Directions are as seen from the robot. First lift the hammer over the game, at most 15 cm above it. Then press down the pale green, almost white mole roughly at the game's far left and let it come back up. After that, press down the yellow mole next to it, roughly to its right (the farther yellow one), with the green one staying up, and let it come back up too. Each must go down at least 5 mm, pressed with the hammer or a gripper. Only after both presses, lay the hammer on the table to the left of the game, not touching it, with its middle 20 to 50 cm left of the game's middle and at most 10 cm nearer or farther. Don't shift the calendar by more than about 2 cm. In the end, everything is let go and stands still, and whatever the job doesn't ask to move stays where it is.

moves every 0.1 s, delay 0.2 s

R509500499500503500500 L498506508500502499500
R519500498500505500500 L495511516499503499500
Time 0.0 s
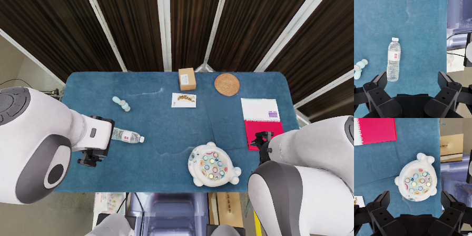C570 R565638265498600502491502400085e554557145 L439638275501600501492502400085e429556157

R531500497500508500500 L490524532498506497494
R534500497500509500500 L486530543498508497494
R535500497500509500500 L484536551498509496491
R535500497500509499500 L485536552498510496495
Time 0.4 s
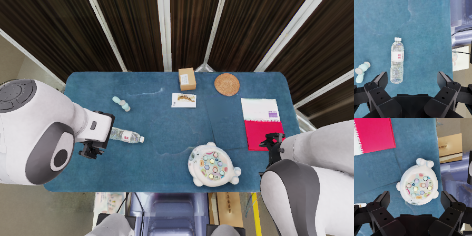C570 R575638264498600503480502402085e553556146 L435646286504600500484500401079e429552170

R535500497500510499500 L486535553498510495491
R535500497499510500500 L484535553498510495495
R535500498499509500500 L484536553498510495491
R536500498500509500500 L484536553498510496495
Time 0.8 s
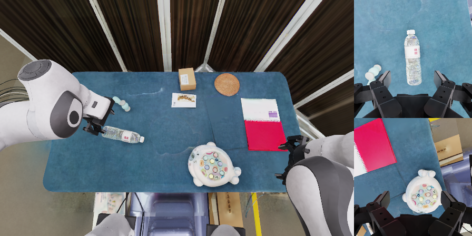C570 R589638263498600503466502406085e551555149 L428662306510599496470499405068e430550200

R535500497500510499500 L485536553498510496490
R535500496500510500500 L484535553498510496495
R535500497499510500500 L484535553498510495491
R535500498500509500500 L484535553497510495495
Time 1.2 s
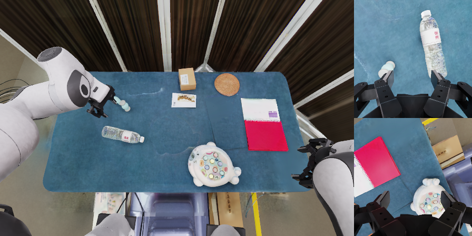C570 R604638261499600503453502412085e552553154 L421677328514599492456499410059e431558229

R529500498499507499500 L486533550497510495492
R523500498500506499500 L487531547498509496495
R511500499500504500500 L491521534499506497495
R504500500 L494514522499504498500
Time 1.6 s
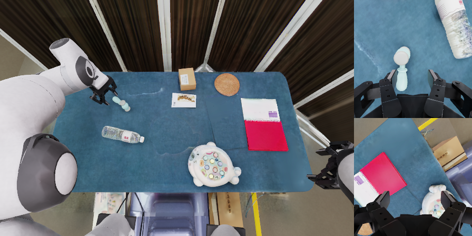C570 R616638261499600503443502418085e553552158 L415692348518597487443499418049e429573250

L498504509499502498500
L499500503
hold
hold
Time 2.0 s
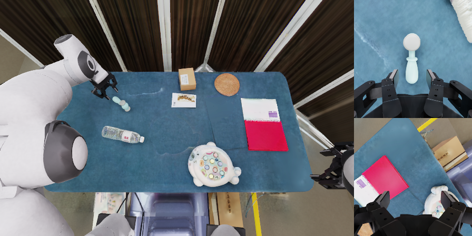C570 R617638261499600503442502418085e553551159 L413695353520597485441500420047e426582257

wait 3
L502511499
L503521499
L505540498
L506549498501501501500
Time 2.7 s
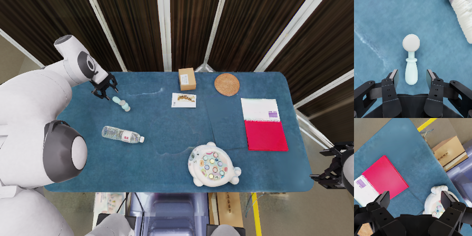C570 R617638261499600503442502418085e553551159 L414699352520597485441500420047e426584258

L506539497
L505524499
L502506500500500500460
L500503501500500500460
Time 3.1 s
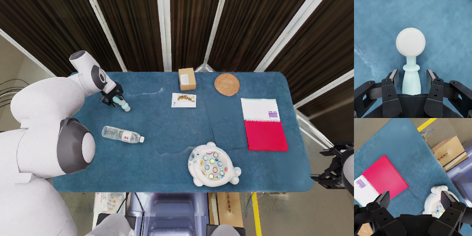C570 R617638261499600503442502418085e553551159 L416714351519597485440500420047e426589262

L499503501500500500460
L499502501500500500466
L499501501500500500473
L500501501500500500473
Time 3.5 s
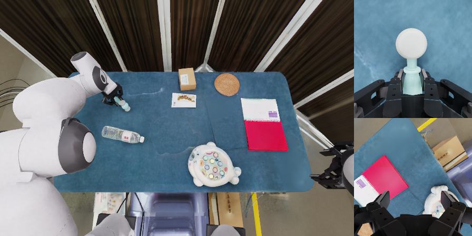C570 R617638261499600503442502418085e553551159 L416715351519597485440500420027e427589262

L500501501500500500473
hold
hold
hold
hold
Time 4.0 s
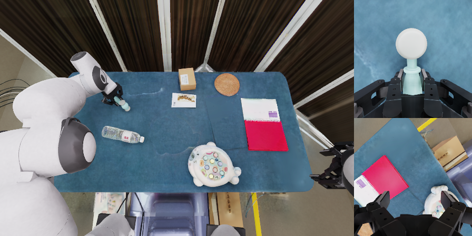C570 R617638261499600503442502418085e553551159 L416715351519597485440500420027e427587261

L500491500
L500481500
L503459498502500503490
L505445494504500506490
L512441489507500510490
L515448486509500511490
L524461479508500510476
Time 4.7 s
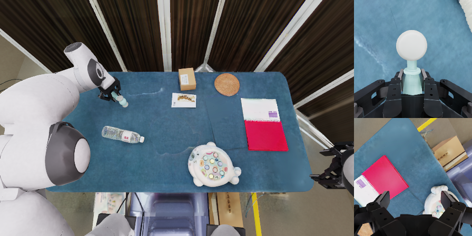C570 R617638261499600503442502418085e553551159 L418695351513599491440500420024e430577253

L531468473506499508476
L542481467503499505476
L548488463502500503490
L551497460
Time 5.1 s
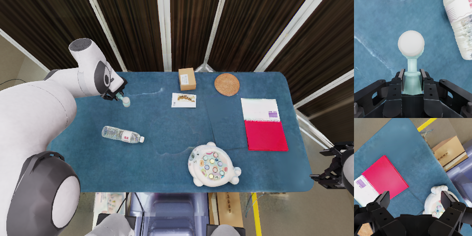C570 R617638261499600503442502418085e553551159 L432681342502600499440501420024e436563238

L551498462
L551498462
L551498462
L551498461
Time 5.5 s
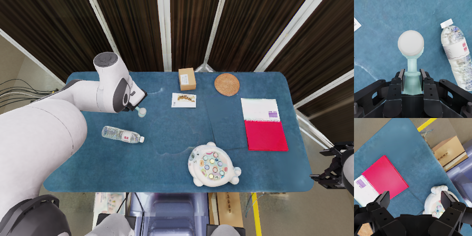C570 R617638261499600503442502418085e553551159 L454681326501600499440500420024e440557227

L550499462
L550499463
L551498463
L551498462
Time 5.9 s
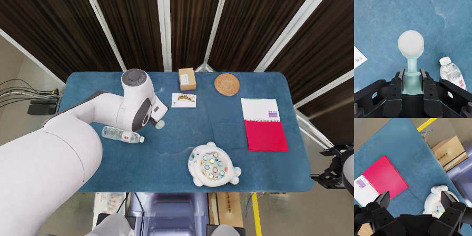C570 R617638261499600503442502418085e553551159 L476681311501600499440500420024e443553219

L551498462
L550499463
L550499463
L551499463
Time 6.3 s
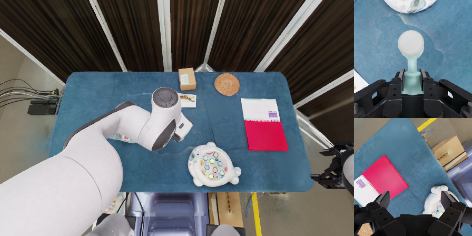C570 R617638261499600503442502418085e553551159 L502681294501600499440500420024e447552213

L551499463
L548499467
L544499470
L530499479
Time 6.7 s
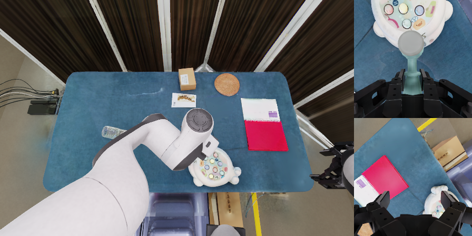C570 R617638261499600503442502418085e553551159 L521681281501600500440500420024e450553211

L520498486
L506499496
hold
hold
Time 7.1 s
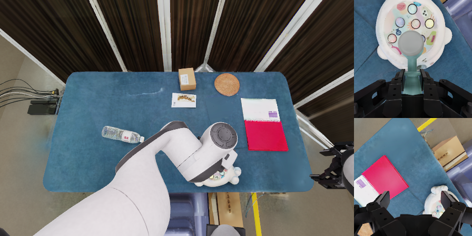C570 R617638261499600503442502418085e553551159 L531681274501600500440500420024e454553211

L498499500
L498499500
hold
hold
hold
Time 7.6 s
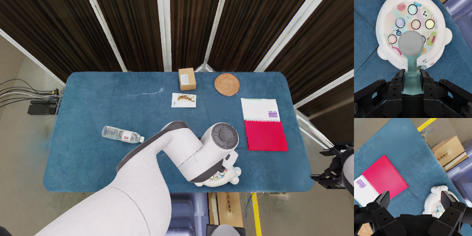C570 R617638261499600503442502418085e553551159 L530681274501600500440500420024e454553211

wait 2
L498506505496500493490
L496513509492500486490
L493525514489500481490
L495530512489500481490
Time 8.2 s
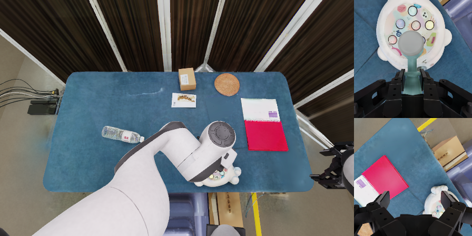C570 R617638261499600503442502418085e553551159 L529682276509599495440501420024e454554214

L503529505494501488490
L504525502498501495490
L505519499
L504514500
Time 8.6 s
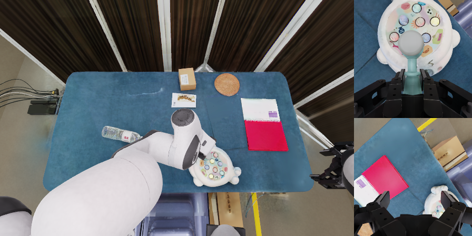C570 R617638261499600503442502418085e553551159 L527694279525596485440504420024e455557221

L501508502
L501503501
L501492501
L501482501
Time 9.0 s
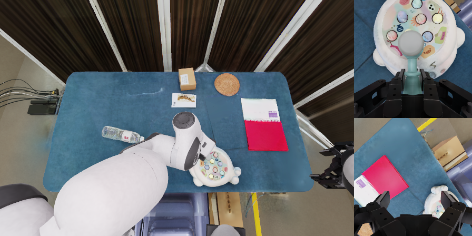C570 R617638261499600503442502418085e553551159 L528698279526595485440504420024e456558223

L507479497
L511485494
L520498490
L526504488
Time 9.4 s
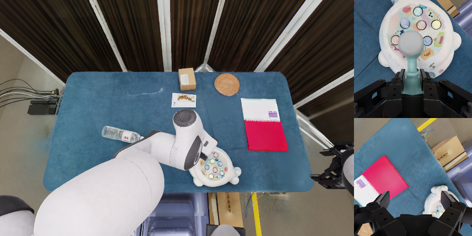C570 R617638261499600503442502418085e553551159 L530691278526595485440504420024e456557220

L519512493
L508518499
L499519503
L500515502
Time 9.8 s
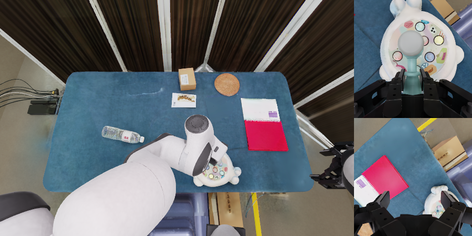C570 R617638261499600503442502418085e553551159 L537695275526595485440504420024e458558221

L503507500
L502503500
hold
hold
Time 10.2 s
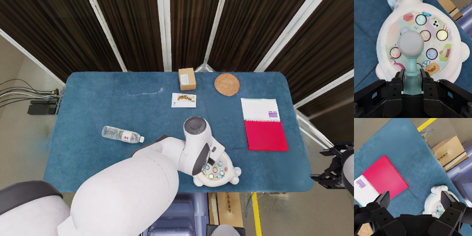C570 R617638261499600503442502418085e553551159 L536698275526595485440504420025e460560224

hold
hold
hold
hold
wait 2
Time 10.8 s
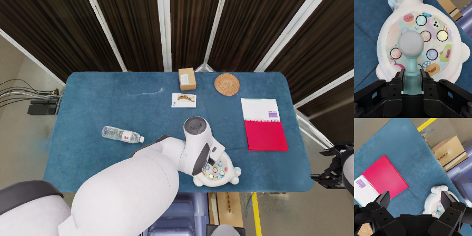C570 R617638261499600503442502418085e553551159 L537698275526595485440504420025e460560223

L500491500
L499482500
L491475498499504500490
L482476496498508500490
L465488494496515498490
L455496492494520496490
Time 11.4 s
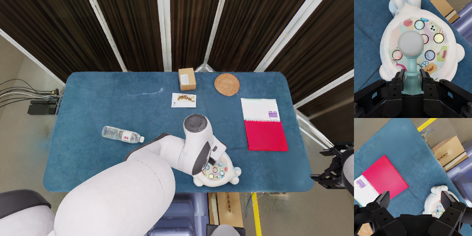C570 R617638261499600503442502418085e553551159 L534691274526595483436504423025e456557221

L443499488492525495490
L439498488492529495490
L438502487492527496490
L439509489493524496490
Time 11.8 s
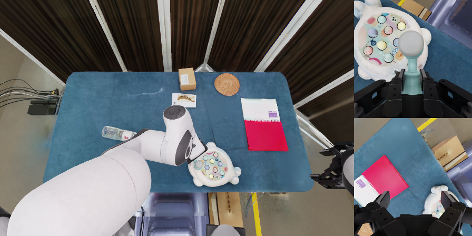C570 R617638261499600503442502418085e553551159 L513691270523591465413503451025e450555219

L447519490495517497490
L455525492497510499490
L471522495499505500490
L482516497
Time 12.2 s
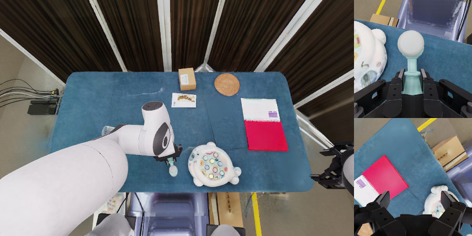C570 R617638261499600503442502418085e553551159 L491698266516587453403504475025e446555222

L493504499
L497500499
L499498500
L499497500
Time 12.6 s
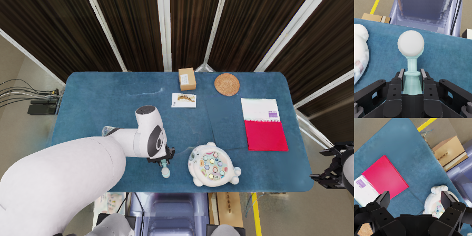C570 R617638261499600503442502418085e553551159 L486703265515587453403504476025e446556225

L499497500
L499498500
L499498499
hold
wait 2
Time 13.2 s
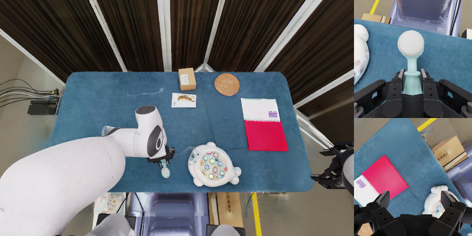C570 R617638261499600503442502418085e553551159 L486702265515587453403504476025e446556225

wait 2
L500507500
L500514500
L500524501
L501528502
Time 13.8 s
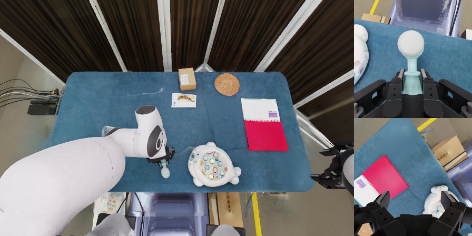C570 R617638261499600503442502418085e553551159 L486704264515587452403504476025e446557226

L502522502
L503514501
L503505501500500499522
L502502501500500499522
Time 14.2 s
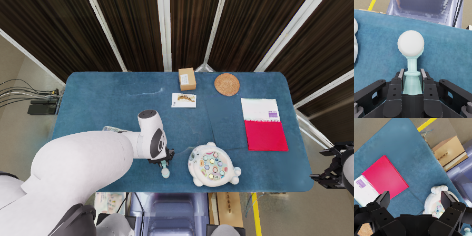C570 R617638261499600503442502418085e553551159 L486713264515587452403503476025e448561233

L501501501500500499522
L501501501500500499515
L501501501500500499506
hold
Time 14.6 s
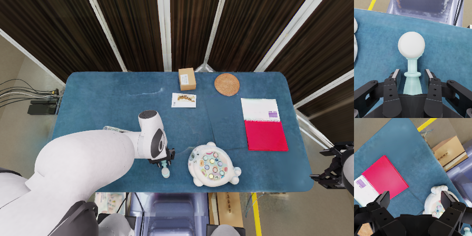C570 R617638261499600503442502418085e553551159 L486713264515587452403504477047e448561233

hold
hold
hold
hold
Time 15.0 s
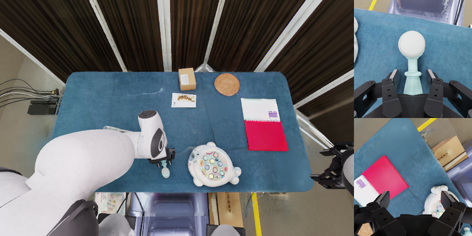C570 R617638261499600503442502418085e553551159 L486714265515587452403504477047e448561233

L499493503500500500506
L498486507500500500506
L495472514500500501518
L492463519500500501514
L492460520500500501524
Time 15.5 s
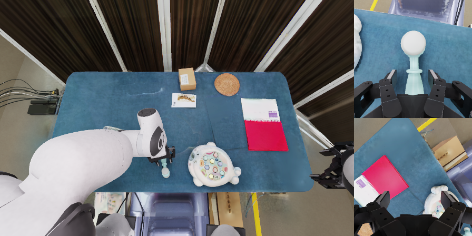C570 R617638261499600503442502418085e553551159 L486709268516587453403505476056e447560231

L492462519499500501515
L494473513499500501518
L496481509499500500510
L497493502
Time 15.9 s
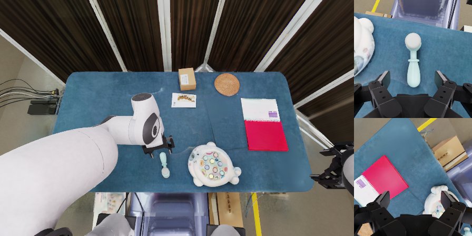C570 R617638261499600503442502418085e553551159 L483694276516587453403505476081e444556225

L498498499
hold
hold
hold
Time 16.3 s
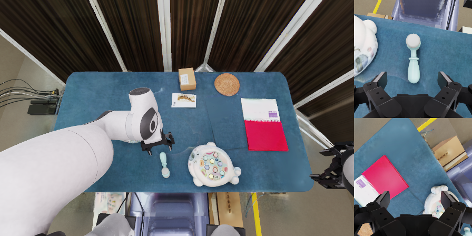C570 R617638261499600503442502418085e553551159 L483692276516587453403505476085e443556224

hold
hold
hold
hold
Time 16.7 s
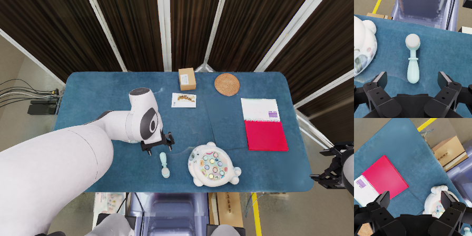C570 R617638261499600503442502418085e553551159 L482692276516587452403505476085e443556224

hold
hold
hold
hold
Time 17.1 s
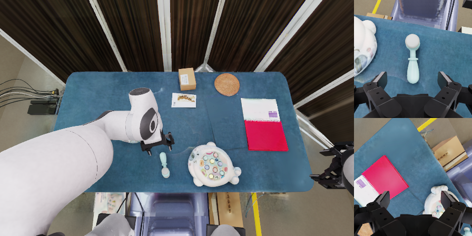C570 R617638261499600503442502418085e553551159 L482692276516587452403505476085e443555224

hold
hold
hold
hold
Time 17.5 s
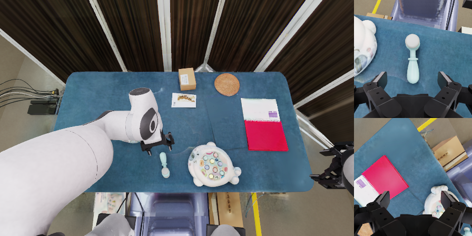C570 R617638261499600503442502418085e553551159 L482692276516587452403504476085e443555224

done
